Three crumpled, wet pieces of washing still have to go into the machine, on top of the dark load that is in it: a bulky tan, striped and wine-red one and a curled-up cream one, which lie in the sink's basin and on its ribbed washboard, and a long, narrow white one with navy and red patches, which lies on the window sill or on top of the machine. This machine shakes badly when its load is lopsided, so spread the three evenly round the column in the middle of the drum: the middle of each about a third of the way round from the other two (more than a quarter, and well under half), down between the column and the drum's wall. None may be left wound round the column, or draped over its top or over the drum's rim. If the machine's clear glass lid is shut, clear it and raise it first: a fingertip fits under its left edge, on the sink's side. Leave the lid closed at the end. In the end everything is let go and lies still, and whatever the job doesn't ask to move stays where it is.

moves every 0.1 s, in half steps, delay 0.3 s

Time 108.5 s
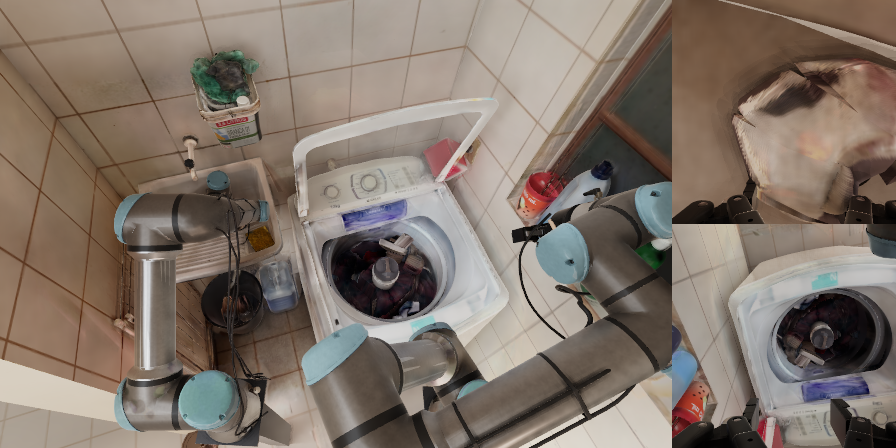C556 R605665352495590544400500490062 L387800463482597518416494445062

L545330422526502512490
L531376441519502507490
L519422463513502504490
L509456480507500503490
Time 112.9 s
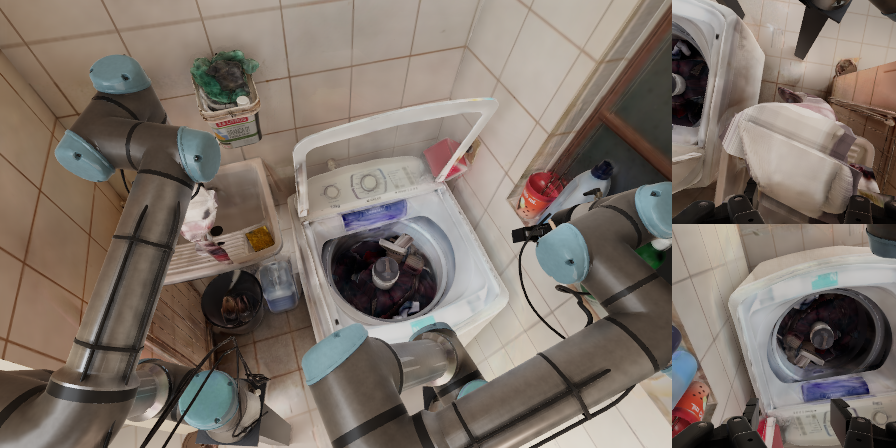C556 R605665352495590544400500490062 L413658381497599510410502457061

hold
hold
hold
hold
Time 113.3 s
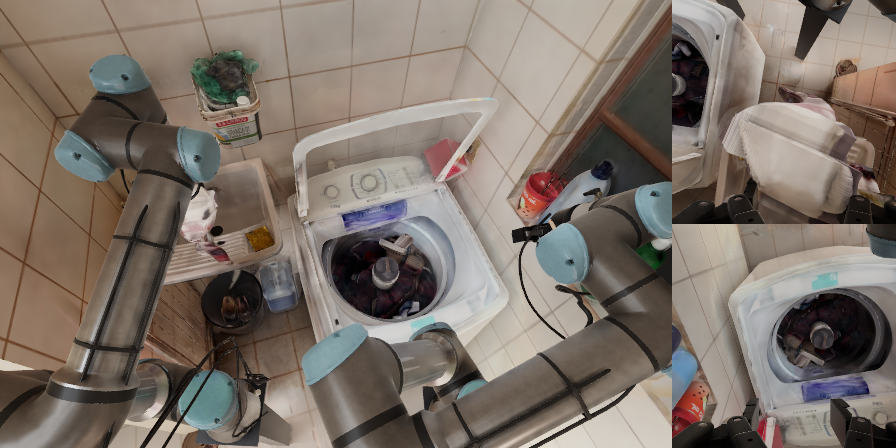C556 R605665352495590544400500490062 L413658381497600510410502457061

hold
hold
hold
hold
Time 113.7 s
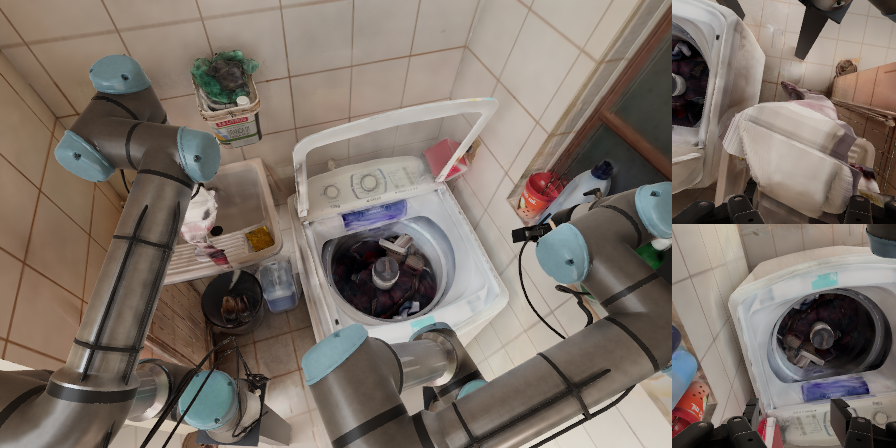C556 R605665352495590544400500490062 L413658381497600510410502457061

hold
hold
hold
hold
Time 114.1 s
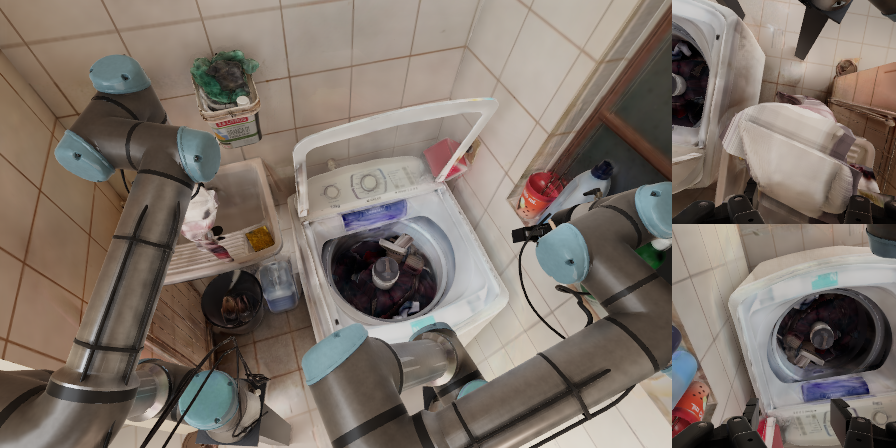C556 R605665352495590544400500490062 L413658381497599510410502457061

hold
hold
hold
hold
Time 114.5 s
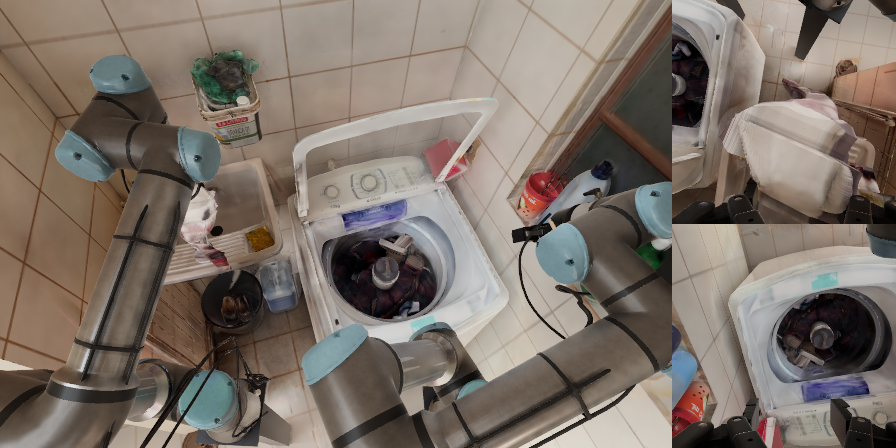C556 R605665352495590544400500490062 L413658381497600510410502457061

hold
hold
hold
hold
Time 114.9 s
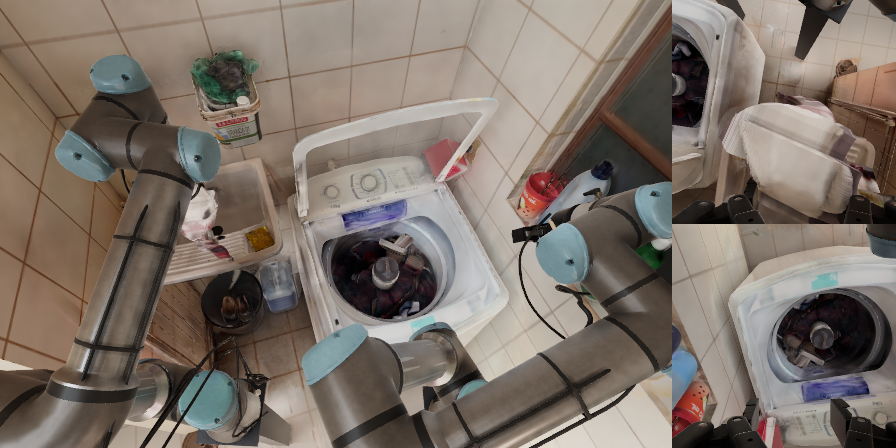C556 R605665352495590544400500490062 L413658381497600510410502457061

hold
hold
hold
hold
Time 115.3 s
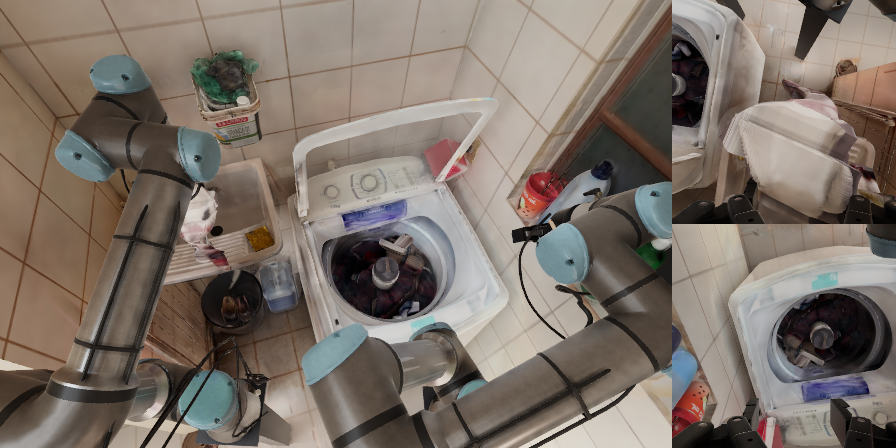C556 R605665352495590544400500490062 L413658381497600510410502457061

hold
hold
hold
hold
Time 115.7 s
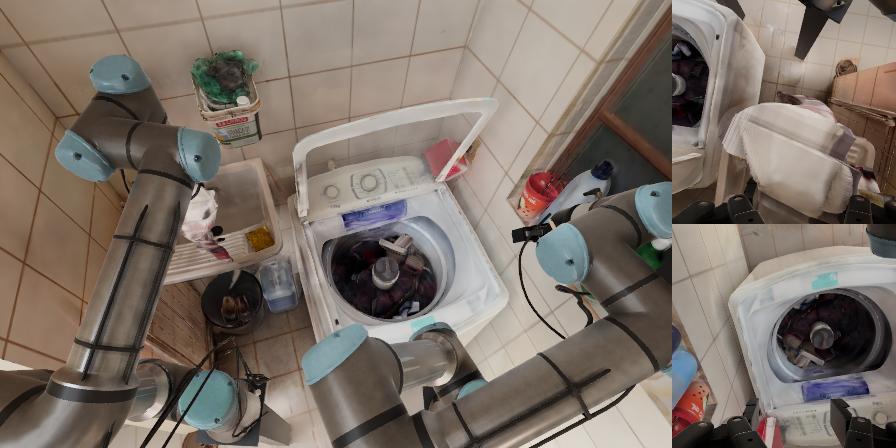C556 R605665352495590544400500490062 L413658381497600510410502457061

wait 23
L511502506
L544512526500504502490
L597528552500508502490
L662548578501512504490
L731570592501518506490
L700560575501514506490
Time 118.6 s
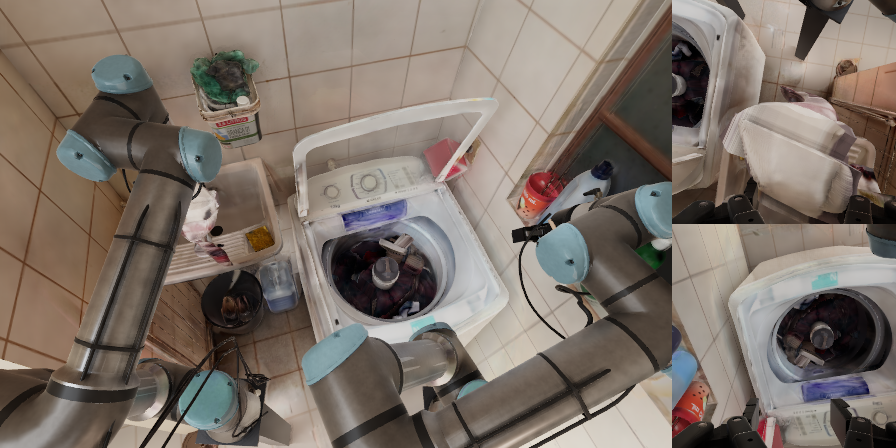C556 R605665352495590544400500490062 L416659383497599510409501458061

L747574567503518506490
L687556542503512504490
L740572532505516503490
L787586511505518505490
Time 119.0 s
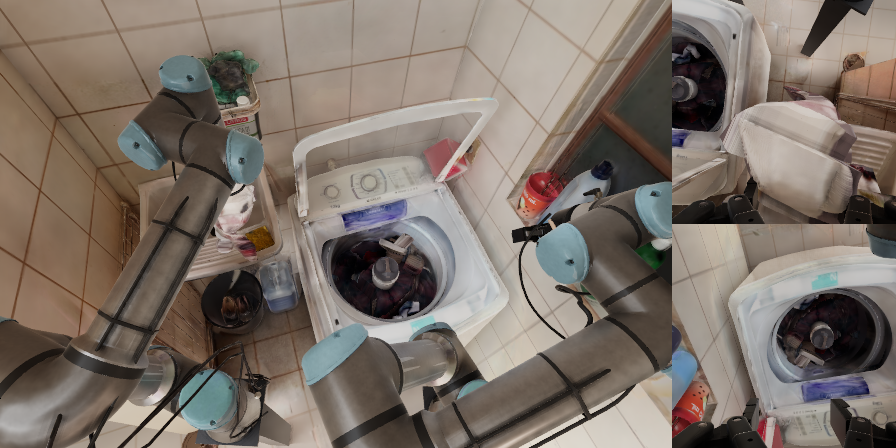C556 R605665352495590544400500490062 L440666393496599510407500463061

L741574503505516503490
L774584480505518503490
L701564477505512503490
L724572455505514503490
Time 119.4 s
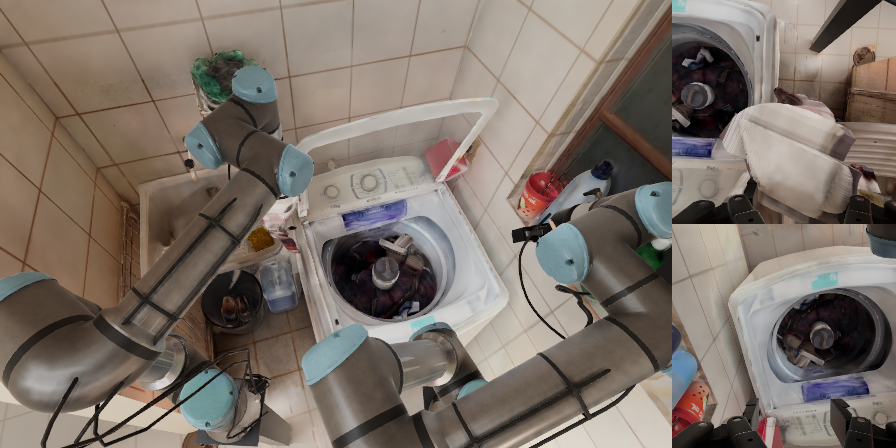C556 R605665352495590544400500490062 L469674397495599512405499470061

L729576438507514503490
L684562445504512501490
L673558439504512501490
L632546447504508499490
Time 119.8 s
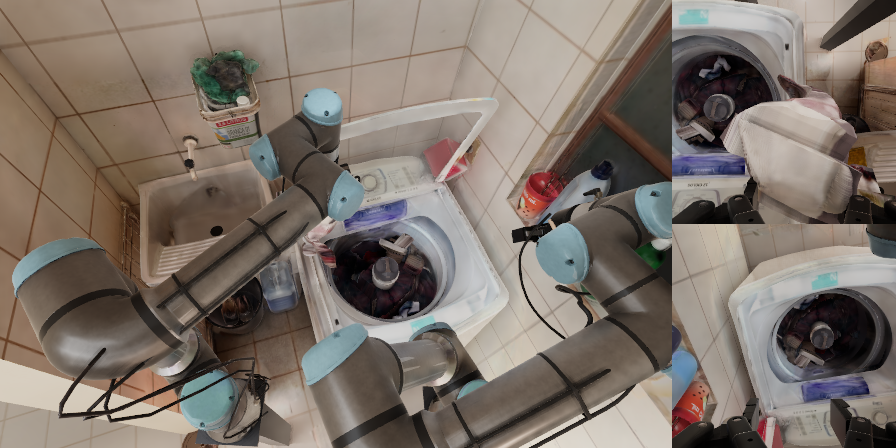C556 R605665352495590544400500490062 L496682393494599515403498475061

L591532462502506500490
L557522475
L530514487
L515508494
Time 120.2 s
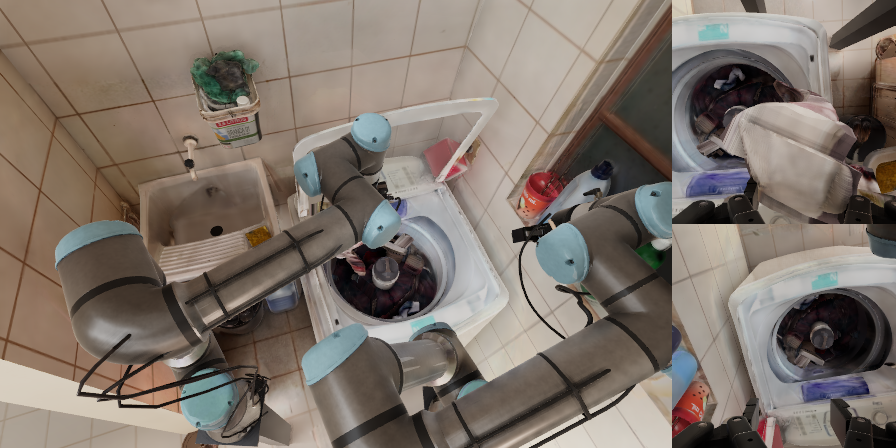C556 R605665352495590544400500490062 L515689387495598517402498479061

L508506497
L506504499
L504504499
hold
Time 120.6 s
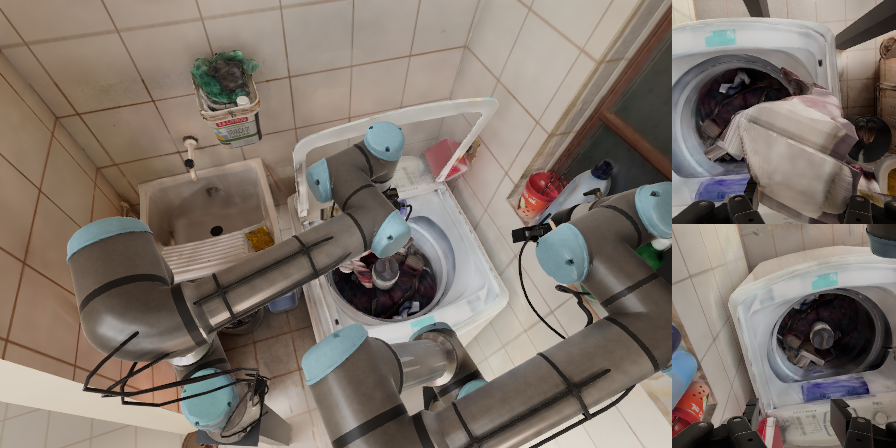C556 R605665352495590544400500490062 L519690385495598517402498480061

hold
hold
hold
hold
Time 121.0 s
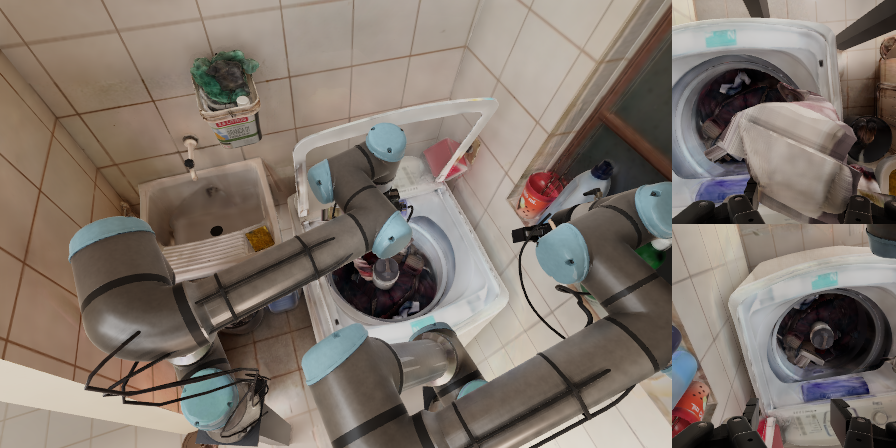C556 R605665352495590544400500490062 L520690385495598517402498480061

hold
L506514511
L526560538
L548628578496502501490
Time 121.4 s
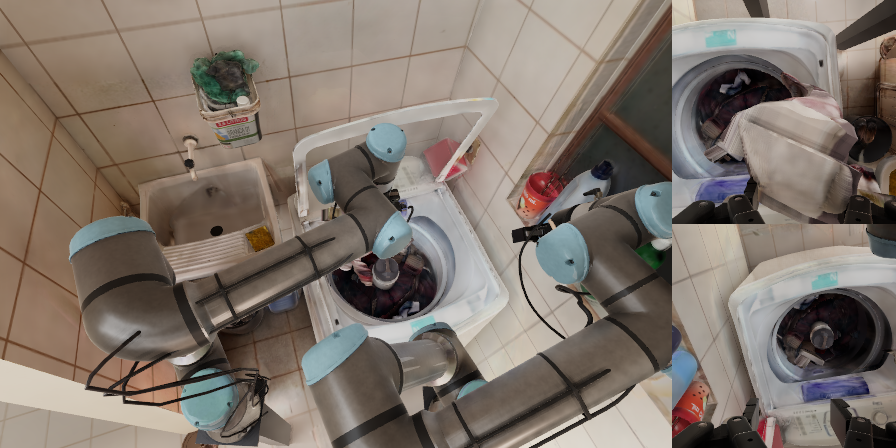C556 R605665352495590544400500490062 L520690385495598517402498480061

L565710620494504501490
L555686605494504501490
L550744626492504499490
L533688594494504499490
